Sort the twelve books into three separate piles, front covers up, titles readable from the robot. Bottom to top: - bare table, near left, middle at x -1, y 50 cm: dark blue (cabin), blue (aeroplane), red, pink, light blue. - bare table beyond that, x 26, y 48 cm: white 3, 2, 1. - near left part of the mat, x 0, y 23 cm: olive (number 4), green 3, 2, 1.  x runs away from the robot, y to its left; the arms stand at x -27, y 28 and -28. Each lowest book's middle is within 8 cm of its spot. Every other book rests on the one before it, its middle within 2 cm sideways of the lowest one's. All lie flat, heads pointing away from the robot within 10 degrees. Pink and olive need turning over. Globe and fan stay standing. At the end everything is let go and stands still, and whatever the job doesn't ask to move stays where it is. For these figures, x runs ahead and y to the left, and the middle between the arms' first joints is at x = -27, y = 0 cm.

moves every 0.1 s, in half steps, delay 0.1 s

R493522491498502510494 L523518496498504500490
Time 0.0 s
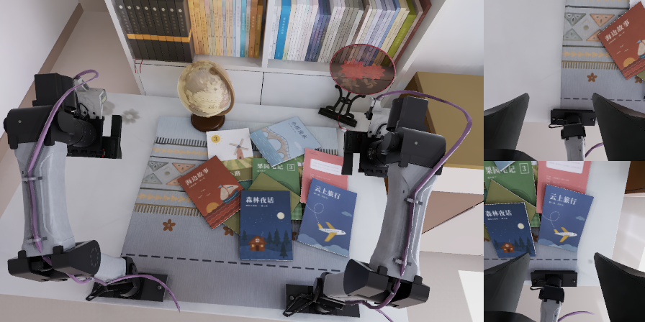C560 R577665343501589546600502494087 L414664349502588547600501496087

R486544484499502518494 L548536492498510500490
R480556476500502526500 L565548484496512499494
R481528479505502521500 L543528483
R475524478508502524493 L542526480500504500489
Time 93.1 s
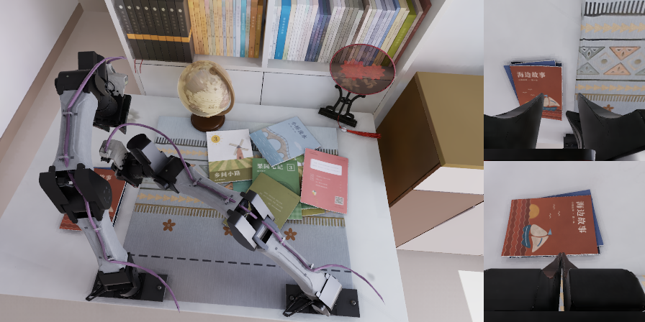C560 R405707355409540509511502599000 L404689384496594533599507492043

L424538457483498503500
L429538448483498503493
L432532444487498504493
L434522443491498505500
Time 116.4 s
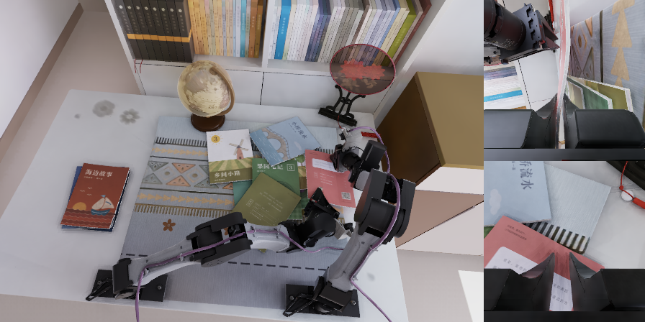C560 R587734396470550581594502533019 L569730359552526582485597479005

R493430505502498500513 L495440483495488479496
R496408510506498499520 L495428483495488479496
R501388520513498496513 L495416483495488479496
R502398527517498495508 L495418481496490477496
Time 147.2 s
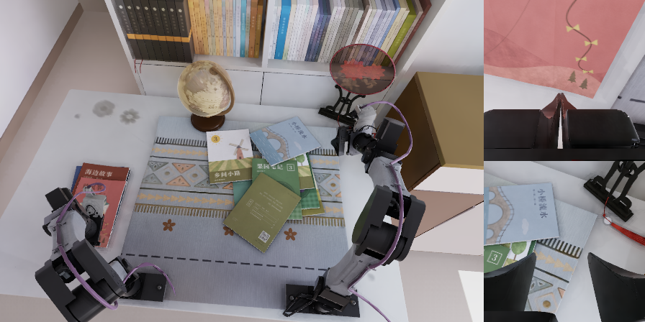C560 R586706396469548582594502534070 L388735307487599509599513501000

L477368569518504511500
L481388543515500509500
L489406518509498506500
L487406516509500506500
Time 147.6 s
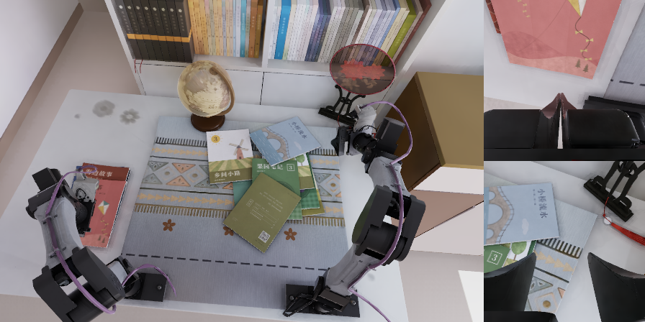C560 R586706396469548582594502534070 L387718313486598512599515499000

L485428518511500508500
L487452518511500508500
L492470511509500506500
L492472511507500505500
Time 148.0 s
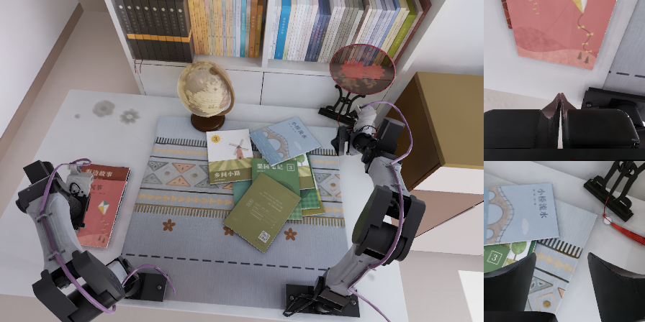C560 R586706396469548582594502534070 L386713314485598513599516499000

L490472511509500506500
L490472511509500506500
L492478509507500505500
L497486506506502503500
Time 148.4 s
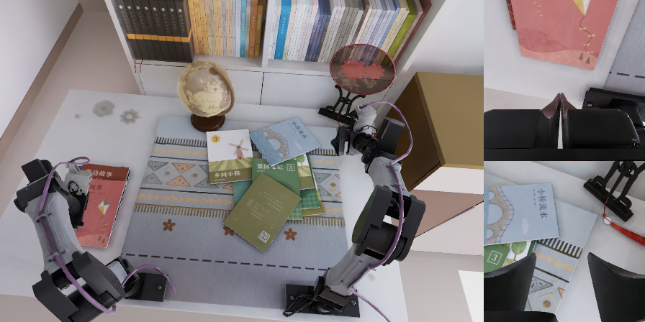C560 R586706396469548582594502534070 L385710315483597516598517500000

L500492502
hold
hold
hold
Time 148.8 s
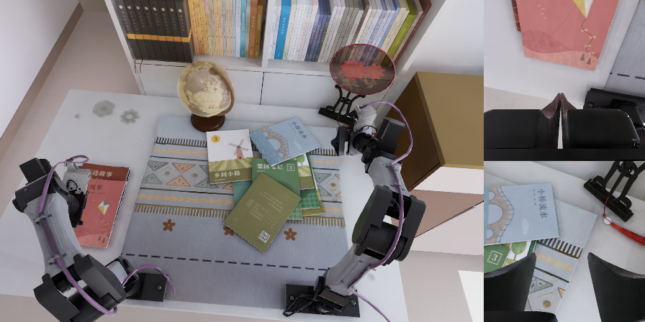C560 R586706396469548582594502534070 L385709315482597517598518500000

hold
L499526494
L500552486500502500500
L504580476498504498500
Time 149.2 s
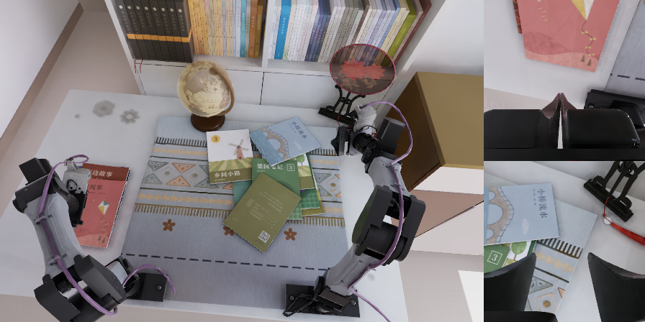C560 R586706396469548582594502534070 L385711316481596520598520500000

L510594465495504495500
L510598475495504495500
L510592486495502495500
L512584490493500493500
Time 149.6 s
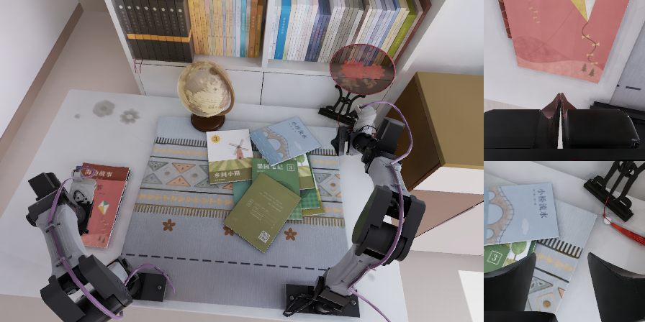C560 R586706396469548582594502534070 L384724315480596522598521498000

L512564488491500492500
L515544484491500492500
L512530486493500495500
L512540490495500495500
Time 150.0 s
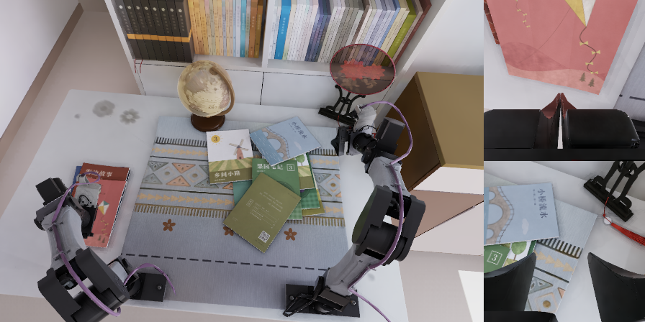C560 R586706396469548582594502534070 L384728315481596521598520498000

L513550492495500495500
L516556488491500492500
L516550486491500492500
L516546486493500493500
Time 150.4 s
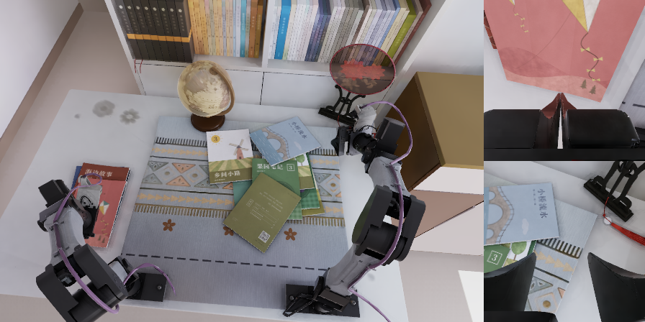C560 R586706396469548582594502534070 L384733315481596521598520498000

L516542488493498495500
L518544487493498493500
L518544487493498493500
L517544485493498493500
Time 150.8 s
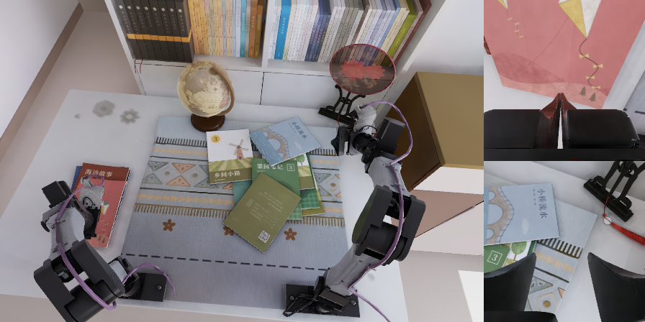C560 R586706396469548582594502534070 L384736316481596522598520497000

L517538485493498493500
L519532483491498492500
L519528485493498495500
L517526485493498495500
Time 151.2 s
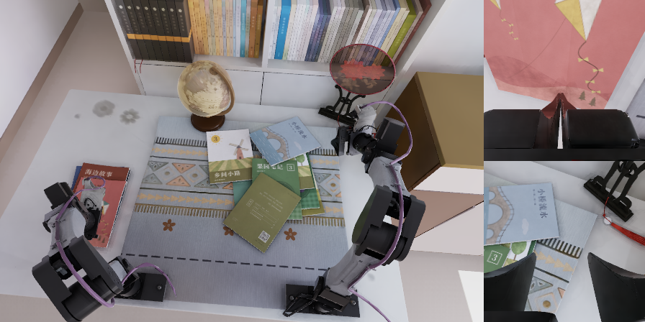C560 R586706396469548582594502534070 L384737316481596521598520497000

L517526485493498495500
L515524482493496495500
L515522484493498495500
L510516486495498495500
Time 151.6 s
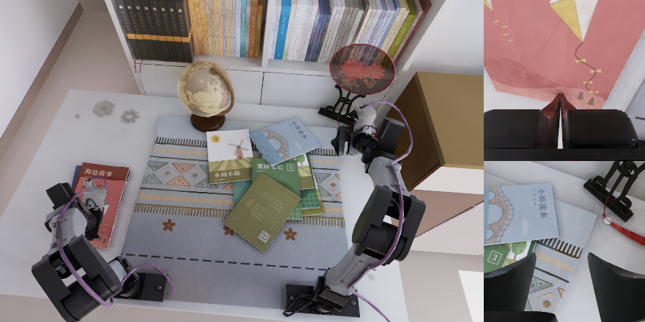C560 R586706396469548582594502534070 L385739316482596521598519497000

L508512489494498497500
L505506493
L503502496
hold
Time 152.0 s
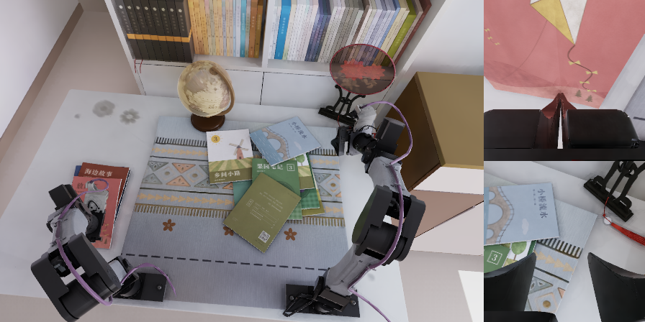C560 R586706396469548582594502534070 L386741314483597518598518498000

hold
L500500510
L503500519
L503498519
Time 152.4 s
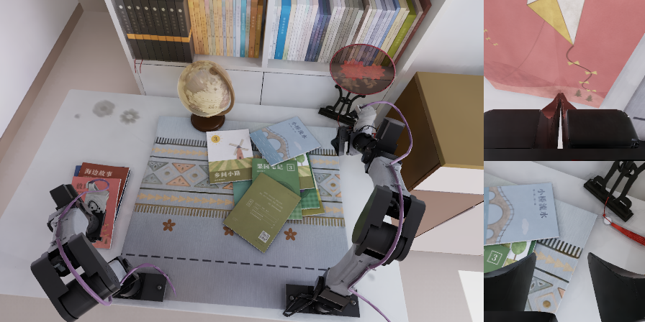C560 R586706396469548582594502534070 L386741314482597516598519497000

L504498525
L503498531507500495500
L504498535507500495500
L506496539509502493500
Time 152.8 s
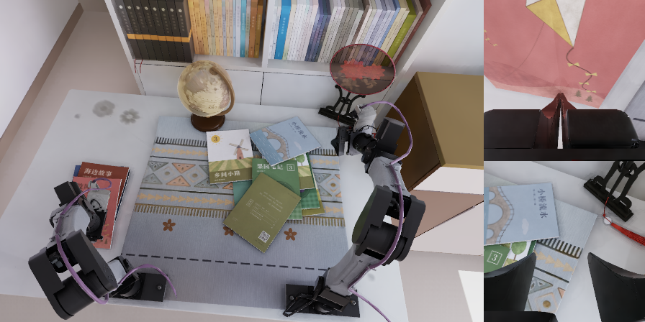C560 R586706396469548582594502534070 L386741314480597513598520498000

L507496546511502494500
L508496550515504492500
L508496550515504492500
L508496550518504491500
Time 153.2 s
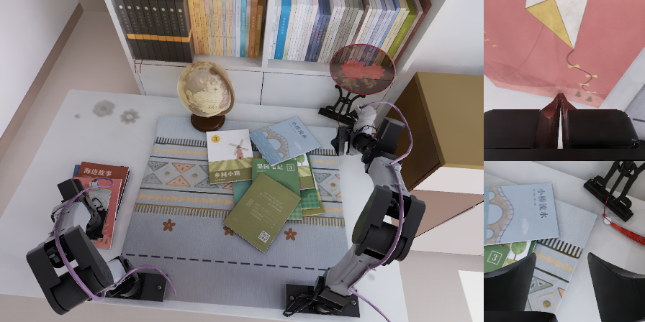C560 R586706396469548582594502534070 L386741314479597509598522498000

L508496550520504491500
L508496550520504489500
L508496550520506489500
L508496550520506489500
L508496550520506489500
L508496550520506489500
L508496550520506489500
L508496552520506489500
L505490521520506489500
L499486492522506491500
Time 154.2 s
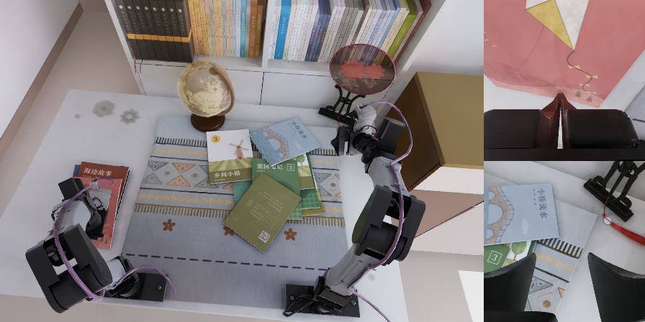C560 R586706396469548582594502534070 L386741314479597509598521498000

L501486494522506491500
L500464490513508494500
L498442489507508495500
L493402519508506501500
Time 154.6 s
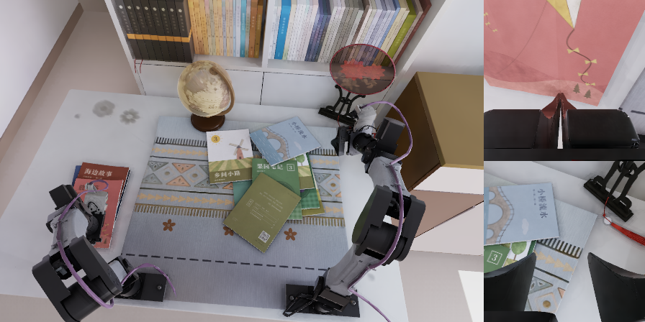C560 R586706396469548582594502534070 L389738308487598511599514499000

L480366562517506509500
L473366565518504513500
L476384545516502511500
L482400523513500508500
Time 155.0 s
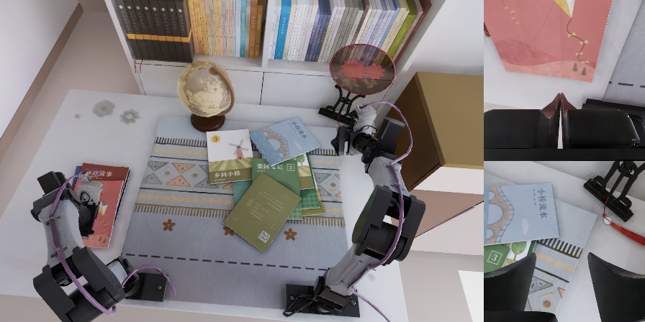C560 R586706396469548582594502534070 L388721313487598513599514497000

L483402519513500508500
L482426521514500510500
L482450521514500510500
L487468516511500508500
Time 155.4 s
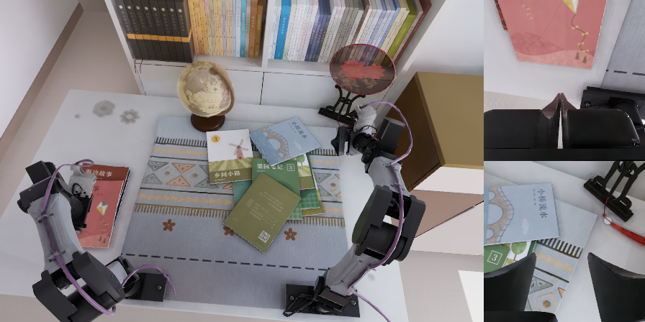C560 R586706396469548582594502534070 L388713314486598514599514497000

L488468514511500508500
L488468514511500508500
L488468514511500508500
L490476513509502506500
L495486507506502503500
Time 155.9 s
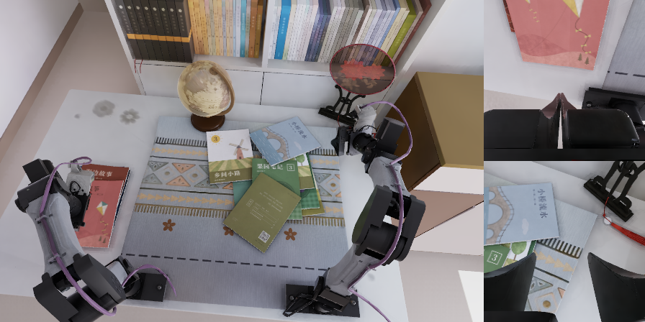C560 R586706396469548582594502534070 L387710315484597517599517498000

L497494504
hold
hold
hold
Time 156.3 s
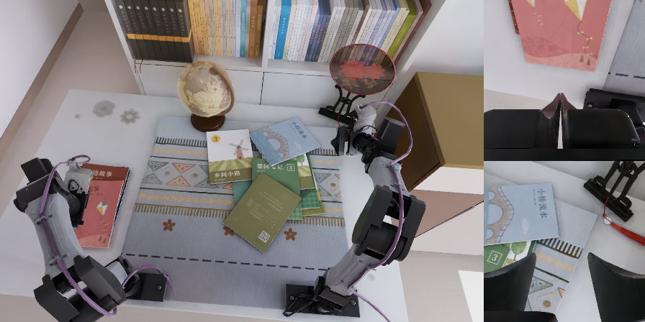C560 R586706396469548582594502534070 L386709316483597518598517497000

hold
hold
L487520480500490500500
L474540461500480500500
